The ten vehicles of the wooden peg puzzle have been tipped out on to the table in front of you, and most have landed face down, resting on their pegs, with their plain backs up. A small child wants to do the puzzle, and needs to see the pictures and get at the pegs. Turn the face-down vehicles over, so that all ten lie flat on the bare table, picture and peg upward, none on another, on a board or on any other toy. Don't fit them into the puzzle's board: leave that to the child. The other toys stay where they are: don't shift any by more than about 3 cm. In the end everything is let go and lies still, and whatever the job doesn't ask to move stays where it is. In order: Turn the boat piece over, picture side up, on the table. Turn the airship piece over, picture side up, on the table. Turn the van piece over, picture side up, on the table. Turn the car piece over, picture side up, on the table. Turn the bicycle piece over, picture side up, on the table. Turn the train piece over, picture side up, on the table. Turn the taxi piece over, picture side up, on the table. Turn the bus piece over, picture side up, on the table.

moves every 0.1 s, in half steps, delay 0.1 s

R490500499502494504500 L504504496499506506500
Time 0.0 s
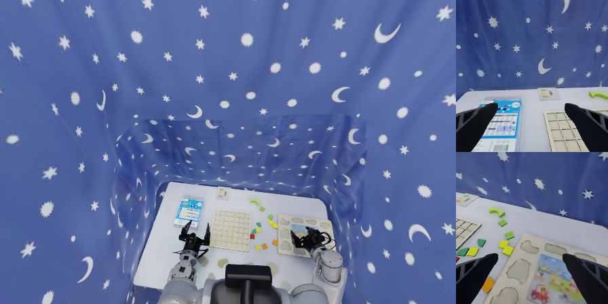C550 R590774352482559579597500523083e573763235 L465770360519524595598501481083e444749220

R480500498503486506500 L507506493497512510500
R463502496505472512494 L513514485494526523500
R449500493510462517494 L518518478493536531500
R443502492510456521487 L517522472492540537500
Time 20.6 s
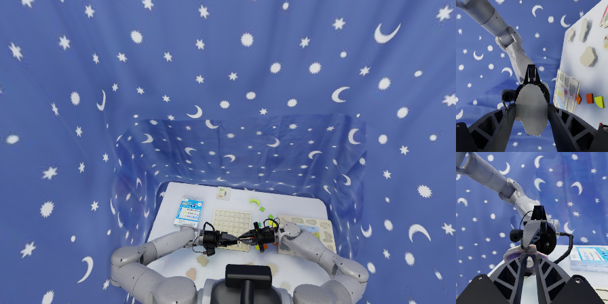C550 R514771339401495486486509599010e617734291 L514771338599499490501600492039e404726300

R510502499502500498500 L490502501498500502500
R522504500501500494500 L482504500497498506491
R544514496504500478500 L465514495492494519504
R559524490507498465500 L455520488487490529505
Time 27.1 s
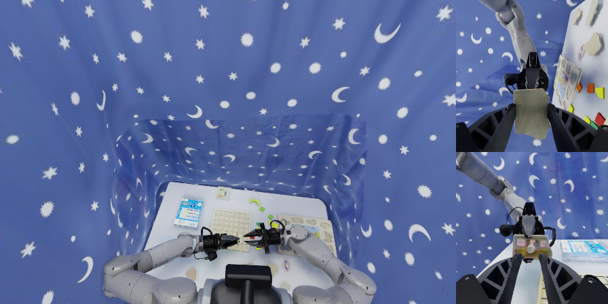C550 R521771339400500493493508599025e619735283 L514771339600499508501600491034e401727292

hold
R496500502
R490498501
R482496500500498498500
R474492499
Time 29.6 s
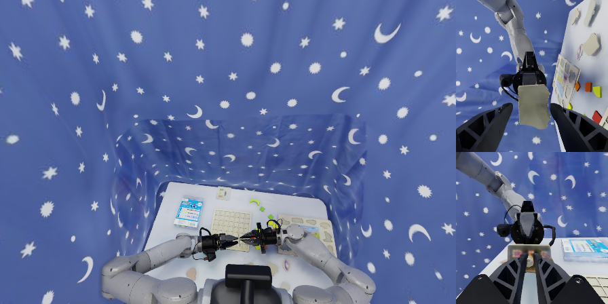C550 R518772339400505493493509599010e620733282 L511771338600502510499599489047e399724290

R585530468499504452500 L443528469468478523508
R590534459501504444500 L440532464463474530500
R594534453500504442500 L439532456461474530505
R594534453500504442500 L440530458461472530500
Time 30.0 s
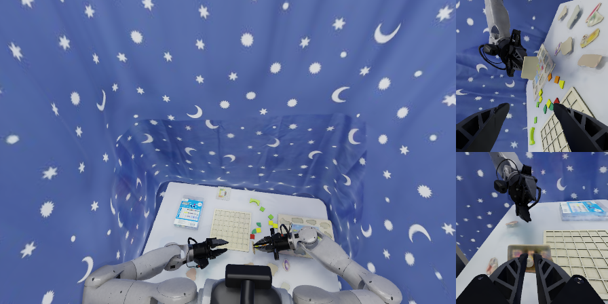C550 R539780330411546496502511599010e630715272 L497779332593528525484590460056e392709278

R594536451500504440500 L440534458461472530505
R592536453500504440500 L440532458461472530500
R592534451500504442500 L440532458459472532500
R592534453500504442500 L440532458461472532500
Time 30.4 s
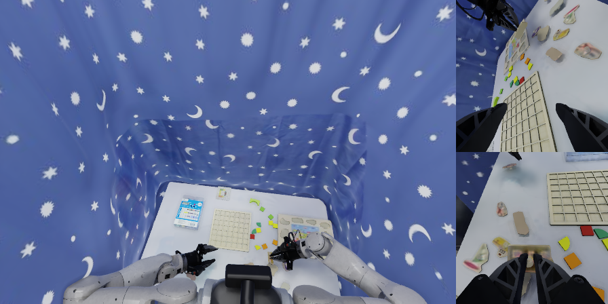C550 R560789321440580499510509599010e633700263 L483787324576557531476569431061e390695268

R594536451498504442500 L440532460461472530506
R591536449498504442500 L438532460461472530506
R586534451499504446500 L438530462461472530506
R578532454499504450500e499484506 L438530460461472530500e504476502
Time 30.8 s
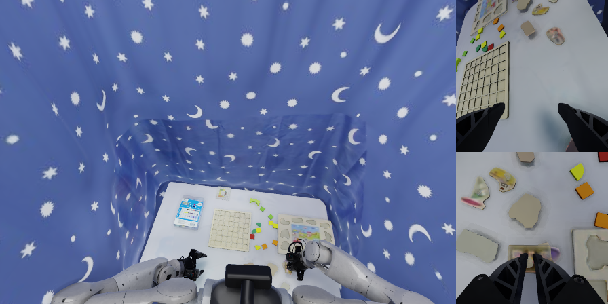C550 R580797311480598500516503599010e633693259 L469794315554581524481539410067e391687264

R555524466498504464500e499494510 L442528465465474530500e503486510
R534516475498500476500 L446530463467476527500
R515508488499500490500 L463520475476482518500
R498502496 L476512484485490512500
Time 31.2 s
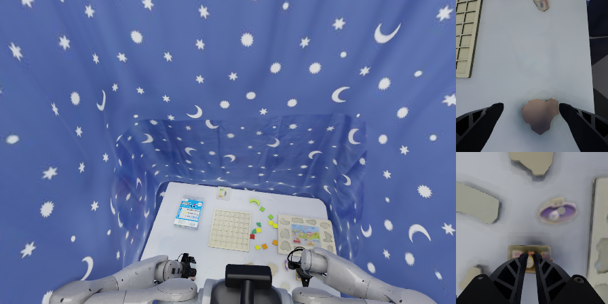C550 R590801306500600500519500598010e633691260 L458800308534593511493514401069e391685265

L487506495493496507500
L494502501
hold
hold
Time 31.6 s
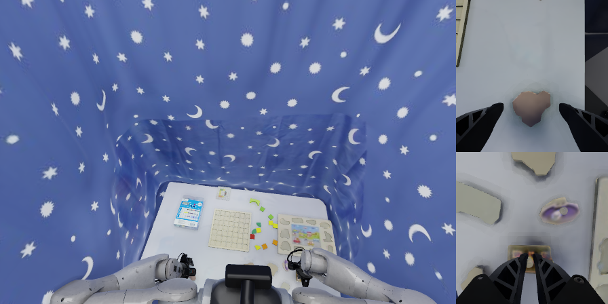C550 R589801306500600500519500598010e633692260 L457800307531595508494511401069e391686265

hold
R500506500 L498506502
R502512498 L498512504
R502522498 L500522504
R502528498 L500528502
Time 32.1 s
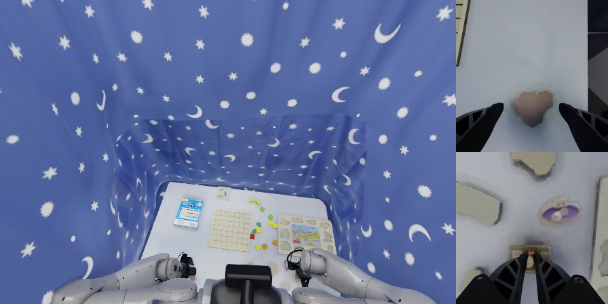C550 R589803306500600500518500598010e633693261 L457803309531595509494511401069e391689266

R502530498 L502530500500498502500
R502528498502500498500 L502528500
R502520498 L502520498
R502512496 L498512498
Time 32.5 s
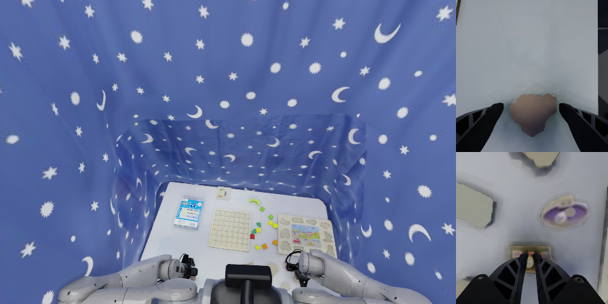C550 R589808306500600501518499598010e633697262 L458808309531595509495511401069e390693269

R502508500500500500516 L498506498500500500494
R500504500500500500516 L500504498500500500494
R500502500500500500510 L500504500500500500487
L500502500500500500487
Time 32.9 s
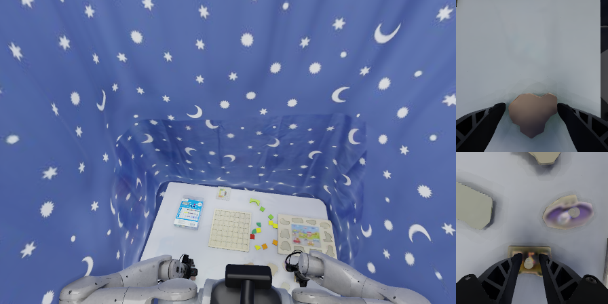C550 R589809306500600501518499598025e633698262 L458808309531595509495511401059e390694269

L500502498500500500487
L500500498500500500491
R502494500 L500492498500502500492
R500486500 L498484498500502500494
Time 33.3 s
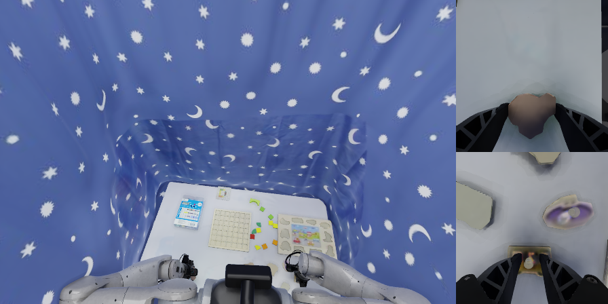C550 R589808306500600500519499598025e633697261 L457808309530595509495511401052e390692268

R486468505499500508500 L509466505508506495494
R473454515500498516500 L519452512513510489504
R455452531503496530500 L543450526524518480500
R433452537502496544500 L560454536535524472500
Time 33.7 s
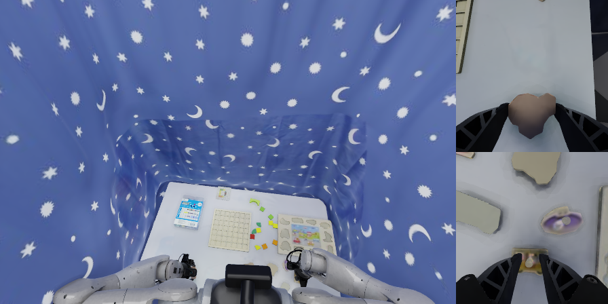C550 R585802307490600499517502598025e633694261 L460801310537592514490519402052e391688266

R428456545503496550500 L568460536539528470500
R422460550503496554500 L570462533539530468500
R419462550503496554500 L570464535539530468500
R417462550501496554500 L568466538541530468500
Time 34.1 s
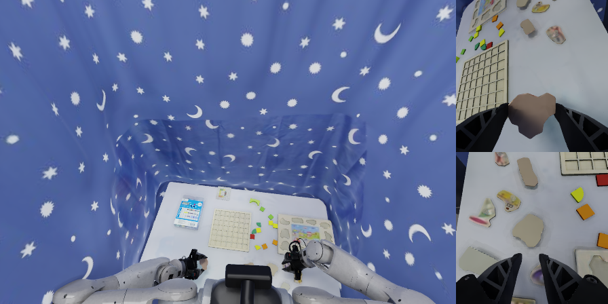C550 R565792316449586499511508599025e633696261 L477791320564571530477554419052e391690267

R417460550501496556500 L568466538541530468500
R417462550501496556500 L566466538539530468500
R418462548501496556500 L566464540539530468500
R416462548501496556500 L567464544541530468500
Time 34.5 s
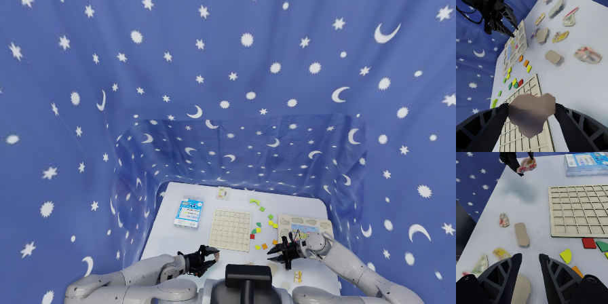C550 R546784326418557496503511599025e631710267 L492783327585543529478581446052e391702273

R416462548501498556500 L567464544543530468500
R416460548502496558500e457610534 L565464544543528468500
R424464544501496552500e449610531 L560468542539526470500
R430468543499498548500 L558470541535526472500e540592540
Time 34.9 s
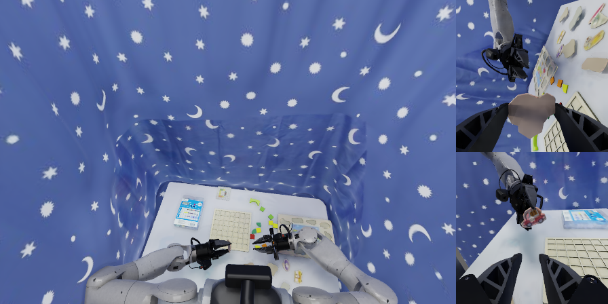C550 R528775335402519493495509599025e625728275 L507775334598512517492597477052e395719282

R449478531500498536500 L541478532526518479500e535570527
R468486521500500522500 L522488524517510486500
R487494511501500510500 L509498509508506495500
R496498504 L503498508
